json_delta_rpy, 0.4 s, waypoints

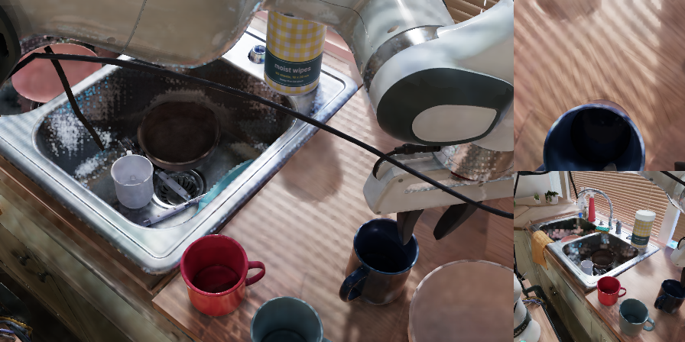R 501 -336 120, -6 6 -100, 76 -64 -8, 45. Camera 75 -394 716, 50 38 -78, 61 -79 0

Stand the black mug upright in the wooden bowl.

{"arm": {"position": {"x": 8.5, "y": 5.3, "z": -36.3}, "rotation": {"roll": -0.5, "pitch": 0.0, "yaw": -0.6}, "grip": 0.58}}
